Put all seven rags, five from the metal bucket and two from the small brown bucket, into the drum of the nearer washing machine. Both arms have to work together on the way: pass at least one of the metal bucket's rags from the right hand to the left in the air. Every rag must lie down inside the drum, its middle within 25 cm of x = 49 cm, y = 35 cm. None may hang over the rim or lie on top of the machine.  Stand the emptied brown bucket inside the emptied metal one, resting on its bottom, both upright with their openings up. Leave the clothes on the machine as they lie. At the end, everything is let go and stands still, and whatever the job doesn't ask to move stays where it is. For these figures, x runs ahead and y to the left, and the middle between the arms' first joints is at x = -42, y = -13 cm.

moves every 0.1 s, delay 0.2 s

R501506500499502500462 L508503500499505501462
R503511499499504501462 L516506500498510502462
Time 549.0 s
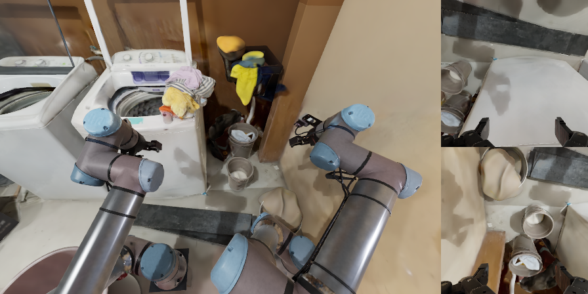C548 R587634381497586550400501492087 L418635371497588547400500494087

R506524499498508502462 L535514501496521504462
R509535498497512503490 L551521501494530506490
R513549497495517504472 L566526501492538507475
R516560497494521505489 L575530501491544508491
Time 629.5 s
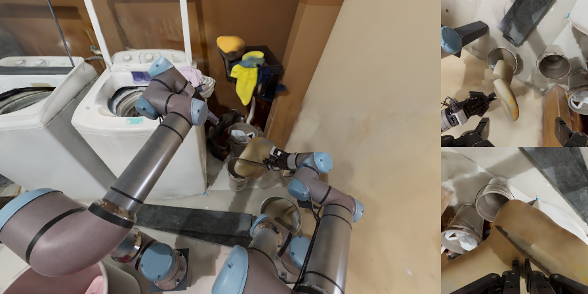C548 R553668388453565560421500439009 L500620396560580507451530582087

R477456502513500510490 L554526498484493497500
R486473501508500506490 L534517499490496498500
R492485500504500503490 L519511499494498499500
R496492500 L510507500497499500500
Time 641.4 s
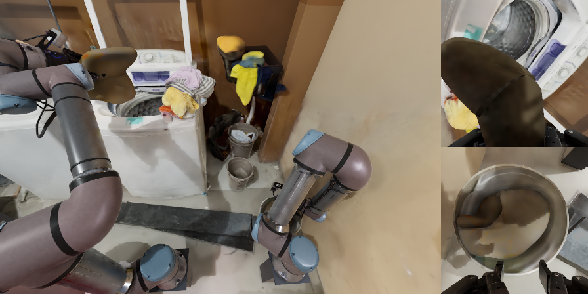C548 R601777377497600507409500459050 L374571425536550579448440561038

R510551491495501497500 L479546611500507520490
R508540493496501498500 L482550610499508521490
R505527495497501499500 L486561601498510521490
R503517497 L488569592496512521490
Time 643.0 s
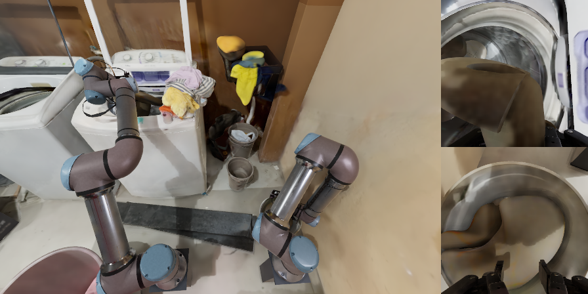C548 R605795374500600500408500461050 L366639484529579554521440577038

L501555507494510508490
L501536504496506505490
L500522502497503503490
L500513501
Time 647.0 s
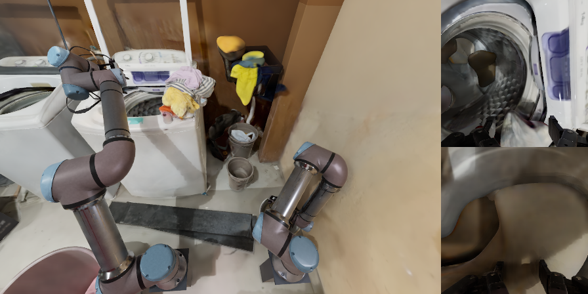C548 R607817375500600500407500463050 L367609469534568565516428568073

L500493497
L500498499
hold
hold
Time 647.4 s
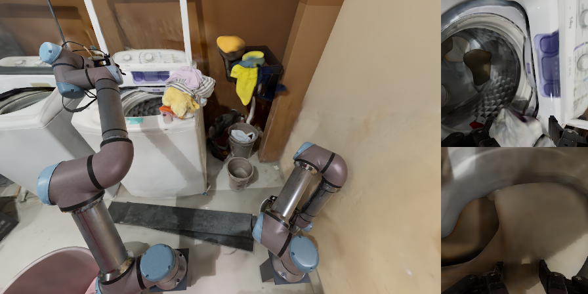C548 R607817375500600500407500463050 L367605468534567566514427566073

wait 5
R499501499
R499502499
R499503499
R498504499
R498504499
R498504499
R498504499
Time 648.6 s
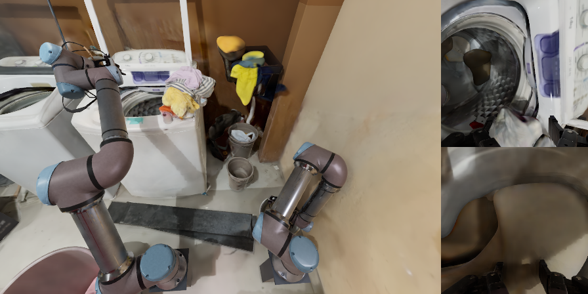C548 R606818374500600500407500463050 L367605468534567566514426566073

R499503499
R499503500
R500503500
R500504501
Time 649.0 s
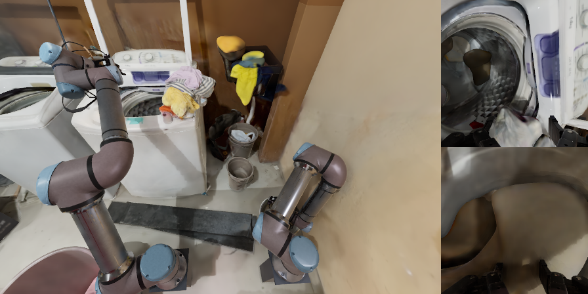C548 R606819374500600500407500463050 L367605468534567566514426566073

R500504501
R500505501
R500505501
R500505501
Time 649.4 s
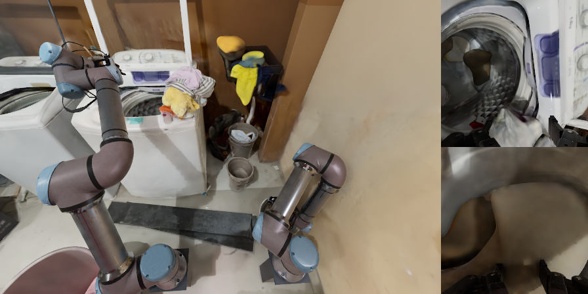C548 R606819374500600500407500463050 L367605468534567566514427566073

R500500500
R500500500
R500498500
R500497500
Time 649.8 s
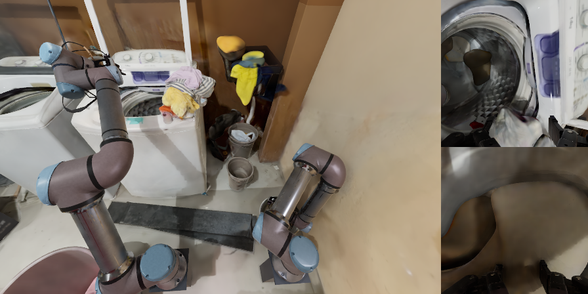C548 R606820374500600500407500463050 L367605468534567566514427566073

R500497500
R500497500
R500498500500500500468
R500498500500500500468
R500499501500500500468
hold
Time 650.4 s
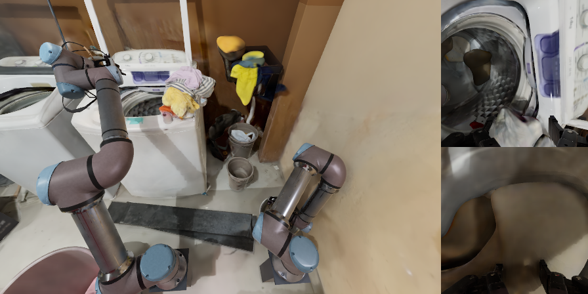C548 R606820374500600500407500463050 L367605468534567566514427566073

R500500501500500500477
R500500500500500500494
hold
hold
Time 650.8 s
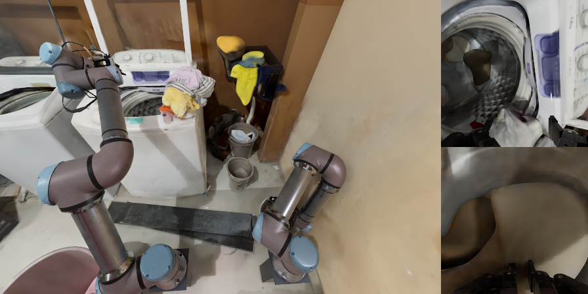C548 R606819374500600500407500463018 L367605468534567566514427566073

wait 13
R500501500500500500482
R500501500500500500482
R500501500500500500482
hold
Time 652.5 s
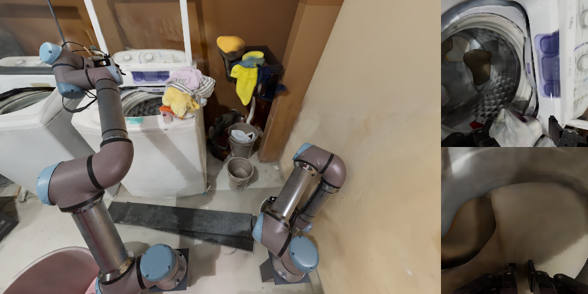C548 R606819374500600500407500463018 L367605468534567566514427566073

R500500501500500500490
R500500500500500500490
R500500500500500500490
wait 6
R500490500 L507498492499502501460
R500481500 L515496484498503502460
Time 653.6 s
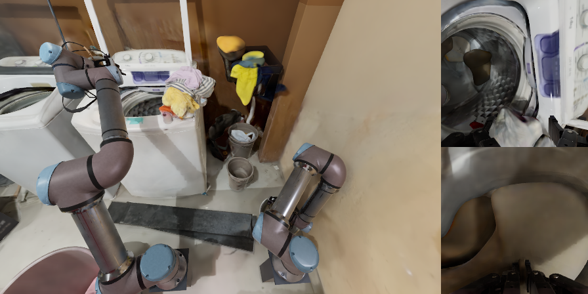C548 R606819374500600500407500463009 L367605468534567566514427566073

R500459500 L532492465496507505460
R501439501 L546487448495510508490
R501417501 L560484433493513510467
R500401500 L568483422492515511482
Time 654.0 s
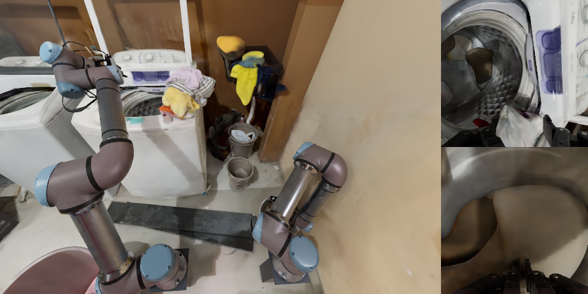C548 R606815374500600500407500463009 L370605465535568564517428567052

R498391500 L574482416492516512495
R496385500501499500490 L576481412492516512494
R489383502503498501490 L578482411491517513500
R482383504505496503490 L578482410491517513500
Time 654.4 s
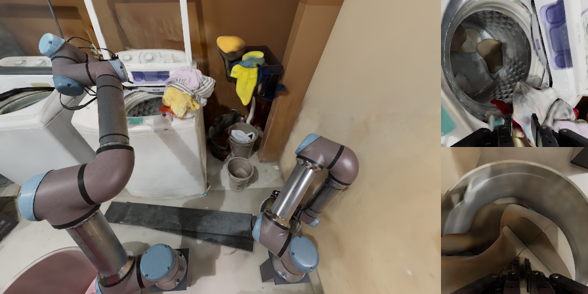C548 R606793374500600500407500463009 L385601447535575556531434569027

R471385507508493505490 L581484413491517513500
R462387509511491506490 L583486415491517513500
R455389511513489507491 L588490421490516512500
R450391513514488508491 L592494426490515512500
